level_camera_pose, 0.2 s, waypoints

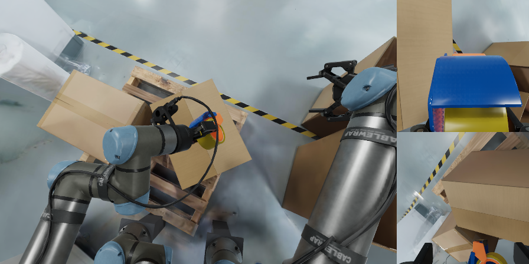R 282 507 220, -62 74 25, 17 44 -88, 87. L -8 596 131, 59 77 26, 71 -64 30, 70. Camera 1322, -6 97 22, 100 6 0
R570627305438574525517544412087 L498649283559577526571436530070

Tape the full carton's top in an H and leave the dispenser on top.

L494655291549583526577444532030
